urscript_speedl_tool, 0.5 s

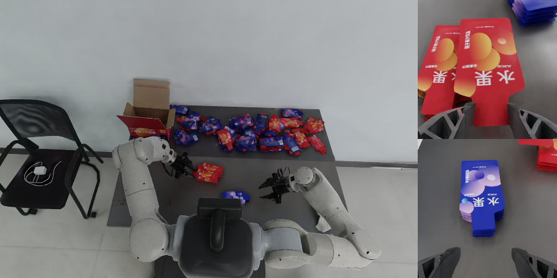R 274 1156 454, -68 73 2, 2 0 100, 48. L -69 1190 577, 66 73 -17, -25 0 -97, 27. Camera 1243, 1 83 56, 100 -1 0

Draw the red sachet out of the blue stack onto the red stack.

speedl(in_tool([0.000, 0.000, 0.001, 0.00, 0.00, 0.00]), a=5) # right
rq_move(104) # right
speedl(in_tool([0.004, -0.038, 0.005, -0.03, 0.01, 0.05]), a=5) # left
rq_move(203) # left
